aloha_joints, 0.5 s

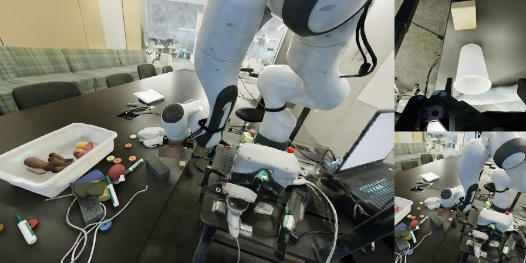R joints 70 43 -46 -150 -17 170 124, 387 -2 90, 11 -57 -81, 98 21 -1, 78. Camera 193 562 563, 17 -84 -52, -95 -28 15
[1.221, 0.753, -0.806, -2.616, -0.296, 2.966, 2.161, 0.92]

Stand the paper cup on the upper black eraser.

[1.206, 0.757, -0.814, -2.642, -0.294, 2.992, 2.159, 0.93]
